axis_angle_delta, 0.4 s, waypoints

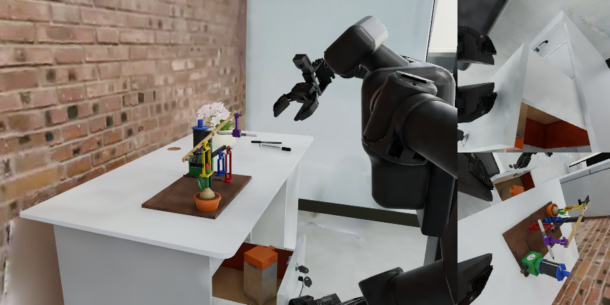R 320 -279 191, 40 69 -61, 87 -50 0, 82. L 161 212 -197, 52 -53 -67, 48 -47 74, 30. Camera 55 958 423, 34 -90 -27, -94 -35 0

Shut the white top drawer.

right rotation: -0.93 0.18 0.33 0.1; gripper: 8.2
left position: 2.8 0.0 0.1; rotation: 0.02 -1.00 -0.03 0.4; gripper: 3.1
